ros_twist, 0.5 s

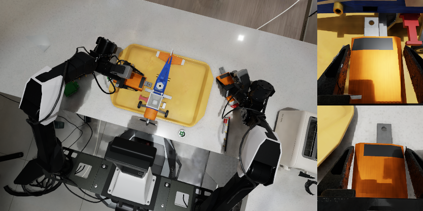R 540 -255 22, 61 56 -57, 64 -76 -7, 64. L 402 95 72, -3 -85 -52, -100 3 0, 64. Camera 275 -35 810, 8 3 -100, 29 -96 -1

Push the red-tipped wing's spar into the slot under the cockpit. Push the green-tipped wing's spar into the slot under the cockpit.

right_twist: {linear: {x: -0.168, y: 0.154, z: 0.029}, angular: {x: -0.04, y: 0.00, z: 0.89}}
right_gripper: {position: 0.023}
left_twist: {linear: {x: 0.000, y: 0.000, z: 0.000}, angular: {x: 0.00, y: 0.00, z: 0.00}}
left_gripper: {position: 0.023}
